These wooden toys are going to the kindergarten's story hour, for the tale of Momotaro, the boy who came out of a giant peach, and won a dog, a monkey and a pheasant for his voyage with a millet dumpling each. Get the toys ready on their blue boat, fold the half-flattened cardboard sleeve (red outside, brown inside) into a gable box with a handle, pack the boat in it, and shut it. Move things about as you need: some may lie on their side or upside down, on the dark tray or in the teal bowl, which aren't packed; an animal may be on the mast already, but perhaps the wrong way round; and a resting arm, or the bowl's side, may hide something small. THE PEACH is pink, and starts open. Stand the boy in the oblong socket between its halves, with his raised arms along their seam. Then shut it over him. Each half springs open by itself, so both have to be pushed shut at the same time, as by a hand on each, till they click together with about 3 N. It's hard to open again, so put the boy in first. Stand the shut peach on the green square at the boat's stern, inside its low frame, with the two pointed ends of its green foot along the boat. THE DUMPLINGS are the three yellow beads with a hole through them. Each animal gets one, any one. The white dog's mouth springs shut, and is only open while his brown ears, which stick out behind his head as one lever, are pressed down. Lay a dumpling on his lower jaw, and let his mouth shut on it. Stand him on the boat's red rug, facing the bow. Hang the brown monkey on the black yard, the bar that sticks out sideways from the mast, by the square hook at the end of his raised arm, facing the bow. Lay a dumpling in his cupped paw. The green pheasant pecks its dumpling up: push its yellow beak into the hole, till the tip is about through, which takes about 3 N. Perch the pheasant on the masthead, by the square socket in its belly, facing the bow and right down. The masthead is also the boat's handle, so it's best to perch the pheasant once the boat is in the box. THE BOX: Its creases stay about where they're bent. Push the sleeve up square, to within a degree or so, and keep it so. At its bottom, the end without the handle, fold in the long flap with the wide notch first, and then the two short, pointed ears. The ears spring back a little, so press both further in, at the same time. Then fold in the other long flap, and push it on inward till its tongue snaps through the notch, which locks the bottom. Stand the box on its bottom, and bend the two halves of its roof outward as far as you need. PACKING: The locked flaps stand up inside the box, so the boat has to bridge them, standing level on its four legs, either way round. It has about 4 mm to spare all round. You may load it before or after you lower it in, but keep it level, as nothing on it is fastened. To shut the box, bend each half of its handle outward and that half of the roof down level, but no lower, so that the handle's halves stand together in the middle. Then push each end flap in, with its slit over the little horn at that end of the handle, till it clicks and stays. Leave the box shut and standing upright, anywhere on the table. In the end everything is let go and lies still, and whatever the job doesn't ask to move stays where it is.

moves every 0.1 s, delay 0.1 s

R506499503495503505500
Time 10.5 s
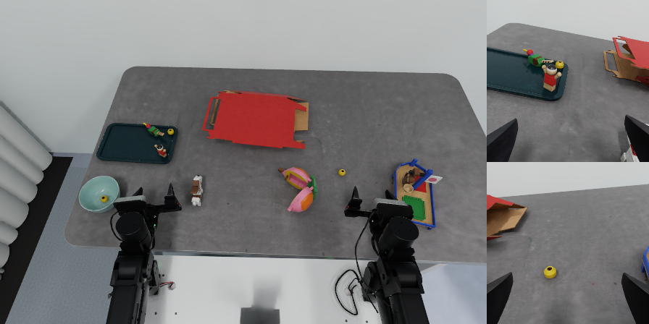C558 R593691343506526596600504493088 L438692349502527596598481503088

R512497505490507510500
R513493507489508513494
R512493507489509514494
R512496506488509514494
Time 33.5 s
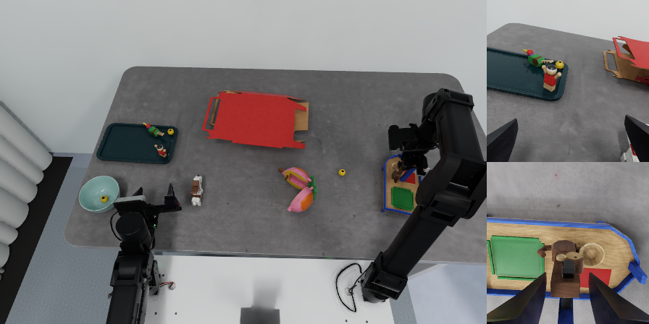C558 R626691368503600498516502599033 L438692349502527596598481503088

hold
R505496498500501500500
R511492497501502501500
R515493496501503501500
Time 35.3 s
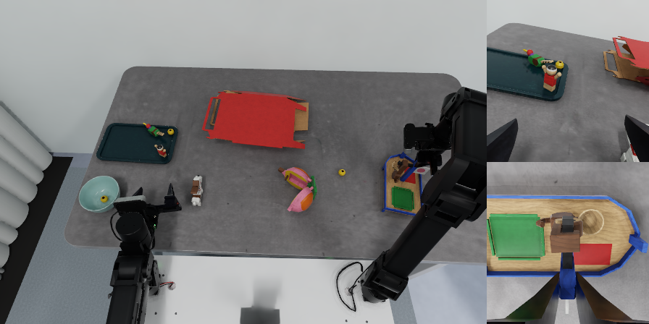C558 R634686366502600500521500598012 L438692349502527596598481503088

R500485498
R500491498
R500497498
hold
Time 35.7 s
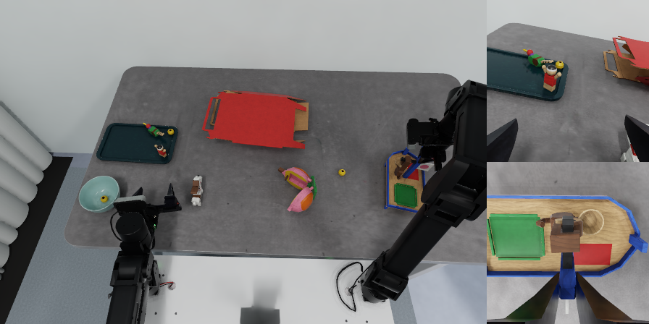C558 R634682366502600500521500598012 L438692349502527596598481503088

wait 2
R501499499500508501490
R501499499500516501490
R500499500501521501490
R500500501501522501490
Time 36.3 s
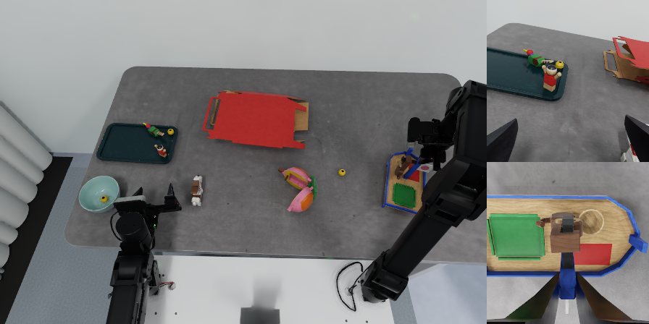C558 R634682365502600499535500594012 L438692349502527596598481503088

R500500501501523501490
R500499501501523501490
R500499502501523501490
R501499502501523501490
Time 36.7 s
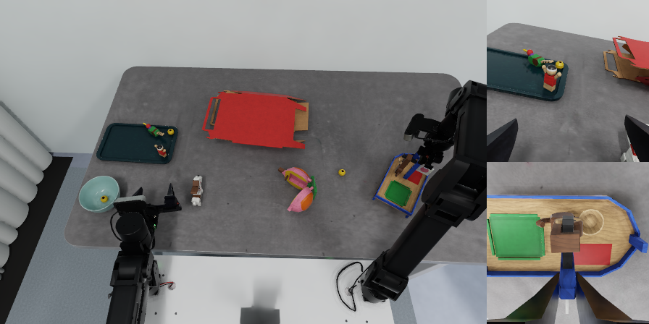C558 R634682364502600498559500581012 L438692349502527596598481503088

R500500501500523501490
R500500501500523501490
R500499501501523500490
R501499501501523500490
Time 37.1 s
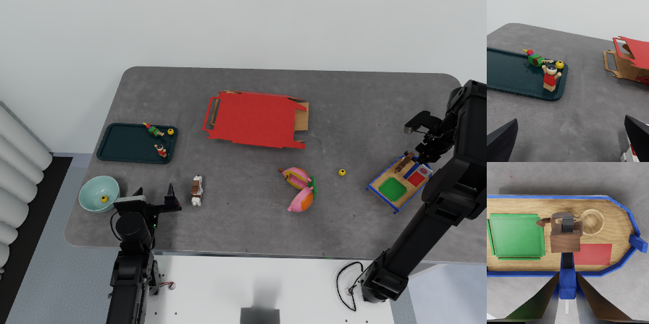C558 R634683364501600497579501561012 L438692349502527596598481503088

R501499502501523500490
R501499502501523500490
R501499502501523500490
R502499501501523500490
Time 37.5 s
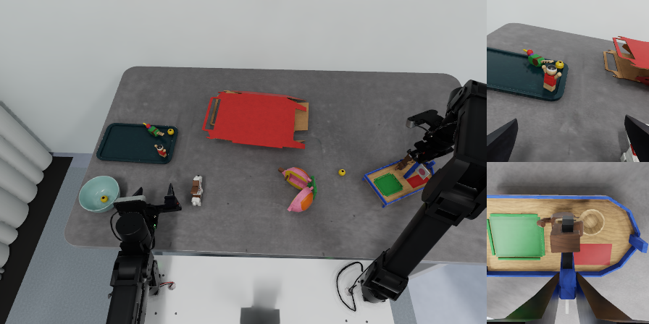C558 R633683363500600497593501537012 L438692349502527596598481503088

R502499502501523500490
R502499502501523500490
R501500502501523501490
R501500501501523501490
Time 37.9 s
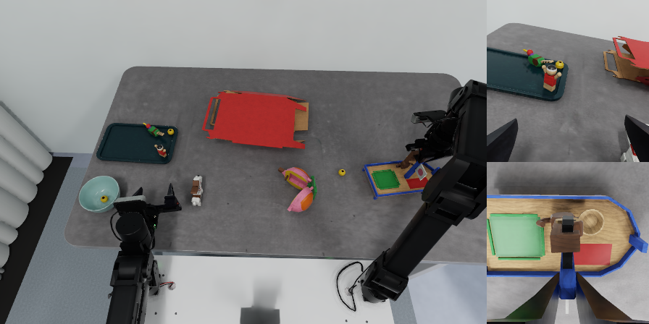C558 R633683363500600497599501510012 L438692349502527596598481503088

R501499502501523500490
R502499502500523500490
R502499502500523500490
R502500501501523500490
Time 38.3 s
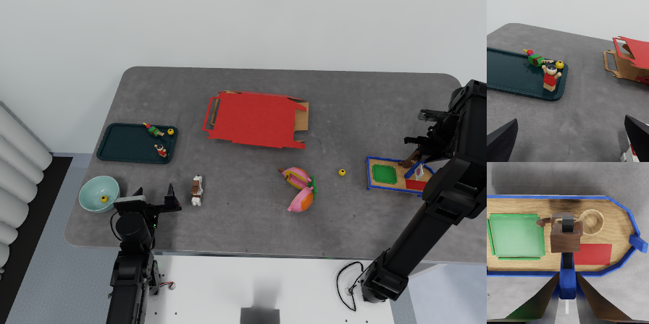C558 R632683363498600496598501482012 L438692349502527596598481503088

R502499501501523499490
R502499502501523499490
R503498503501523499490
R503498503501523499490
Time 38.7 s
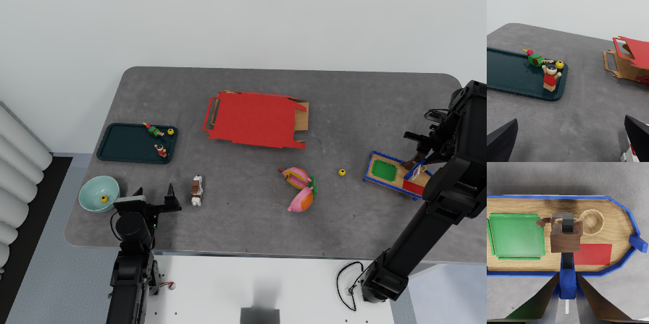C558 R631683363497600496590501456012 L438692349502527596598481503088

R503498502501523499490
R503499501501523499490
R503499501501523499490
R503499502501523499490
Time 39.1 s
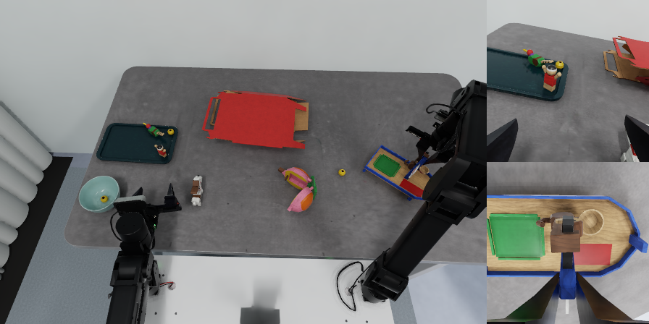C558 R631683363496600497574500433012 L438692349502527596598481503088

R503498502501523499490
R503498502501523499490
R504499502500523498490
R504499502500523498490
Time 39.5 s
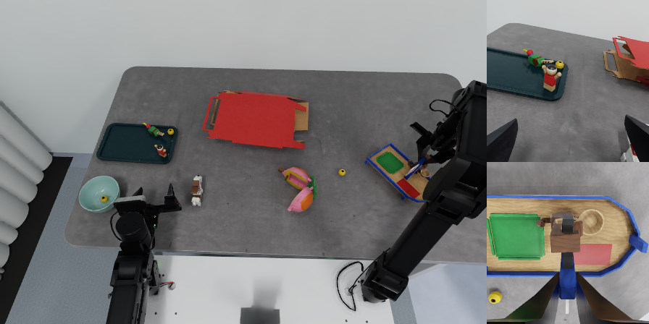C558 R630683364495600498552500415012 L438692349502527596598481503088

R504503502500518499490
R504506501500512499490
R504508501501508498490
R504506502501506498490
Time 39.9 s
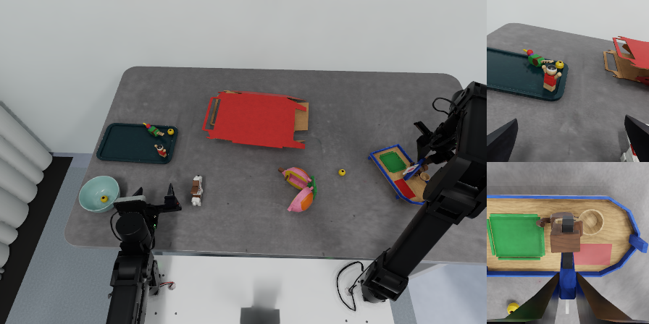C558 R630685364494600497537499407012 L438692349502527596598481503088

R504504503502504497490
R504504503502502497490
R504504503
R505502503
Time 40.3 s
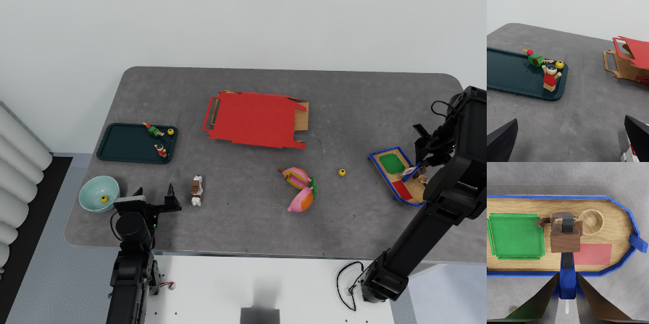C558 R630687364494600498534500406012 L438692349502527596598481503088

R505502502
R505502502501500498521
R505501503501500498521
R505501502500500498516
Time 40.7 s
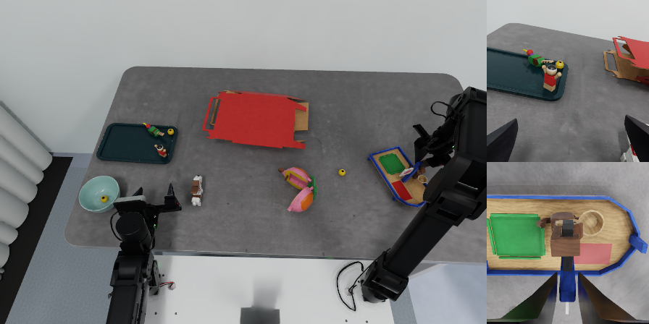C558 R630688364495600498534500406029 L438692349502527596598481503088

R504500502
R503500501
R503500500
R503500500
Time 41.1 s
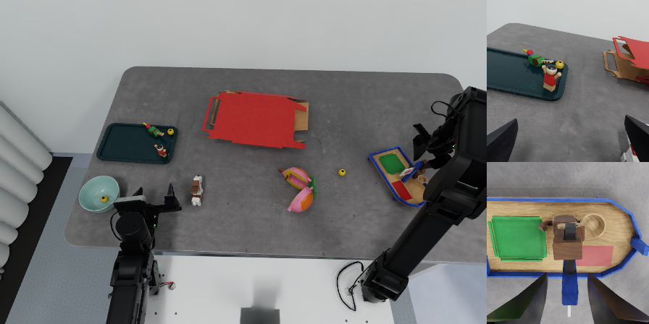C558 R630688365495600498534500406031 L438692349502527596598481503088

R503500500
R503501500
R503500500
R503500500
R503500500
R503500501
R503500501
R503500501
R503500500
R503500500
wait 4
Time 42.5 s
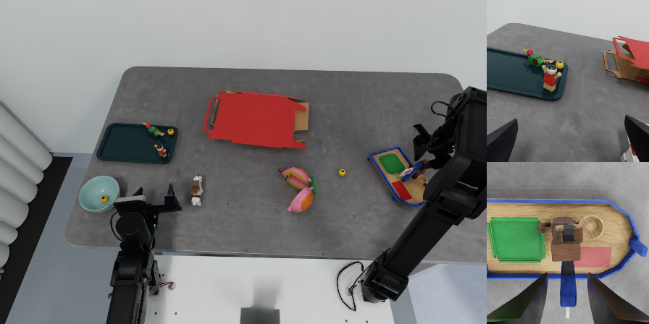C558 R631688364496600498534499406031 L438692349502527596598481503088

hold
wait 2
R500486500 L499501508494498496500
R500472500 L499501516488496491500
R491475497499492500500 L497492521487494489492
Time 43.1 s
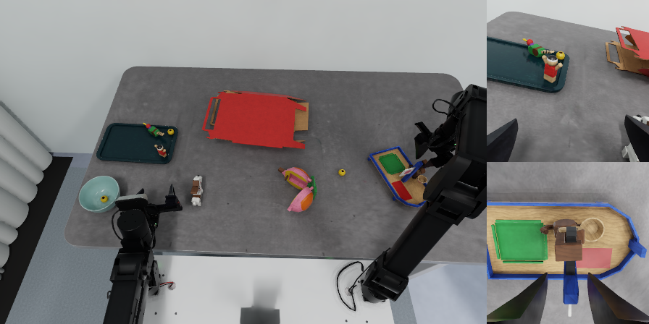C558 R632682366497600500534501406031 L438697350502540592597478508088

R482487494497484500500 L496483524490493489492
R477496494496479500500 L496488524489492489491
R478497495498478499500 L496492523487491489494
R479498495498478499506 L496493522486490490492
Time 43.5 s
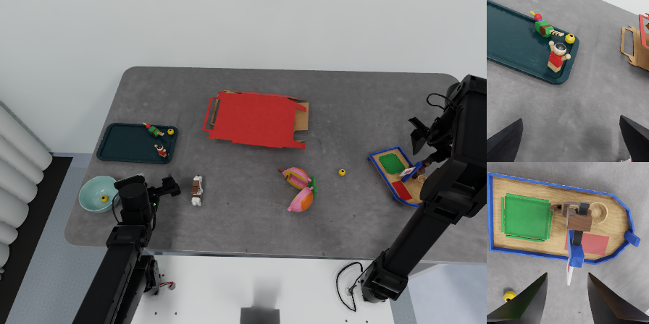C558 R625680364498600496554497416031 L437695359500555583592467521077

R480498496499478499506 L496494522486490491495
R480498497499478499505 L496496521486489491493
R481498497499478499500 L496497521485489491495
R481498498499478499500 L496497521485489492493
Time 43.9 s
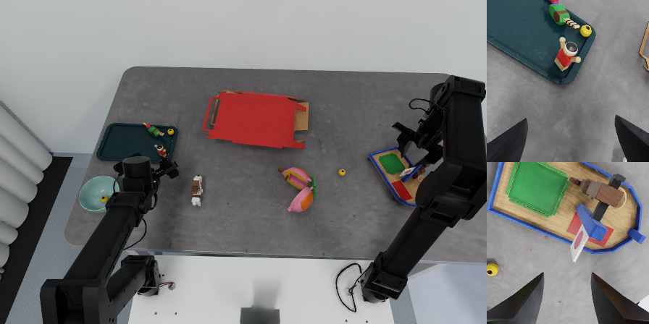C558 R618679362500600493575495434038 L437694366498571570584464540069

R481498497499478500500 L496497521484488493495
R480498497499478500500 L495497520484487494492
R480498497499478500500 L495497520484487495494
R480498497498478499505 L495498519484487496492
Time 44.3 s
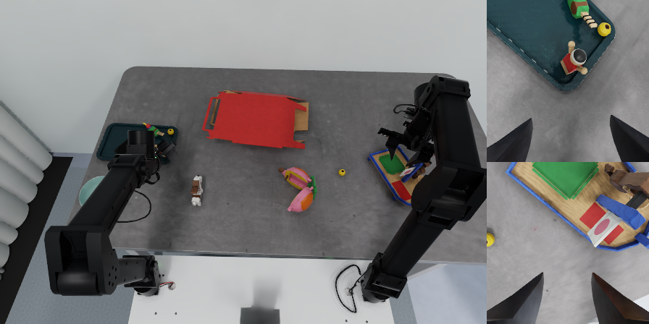C558 R611679361503600491590494457038 L436694374495585552574468559060

R480498497498478500505 L495498519484487496495
R480499496498478500500 L495499518483486497493
R480499495498479500500 L495499518483486498495
R480498496498479500500 L495500517483486499492
